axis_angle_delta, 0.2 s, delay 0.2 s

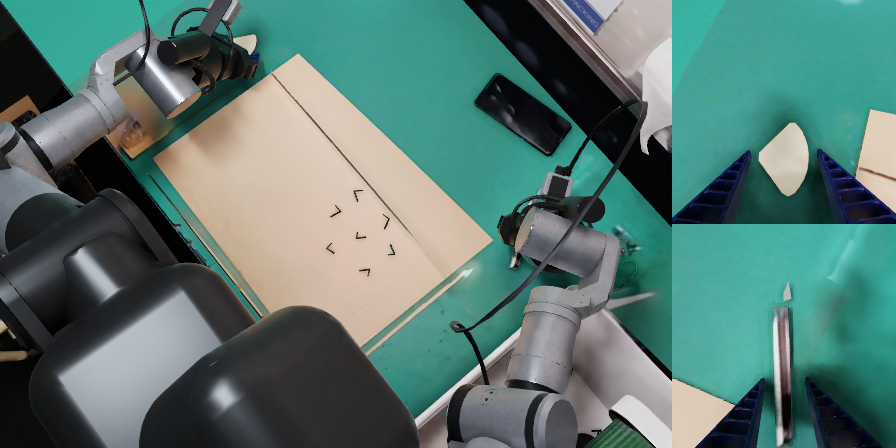R 514 -61 13, 24 15 -96, 54 -84 0, 42. L 338 532 14, 60 22 -77, 34 -94 0, 68. Camera 142 7 1149, 11 13 -98, 78 -63 0

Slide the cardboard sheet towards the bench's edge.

right position: 0.2 0.1 0.2; rotation: 0.67 -0.69 -0.27 0.2; gripper: 4.2
left position: -0.1 0.0 0.0; rotation: -0.20 0.91 0.37 0.2; gripper: 6.8
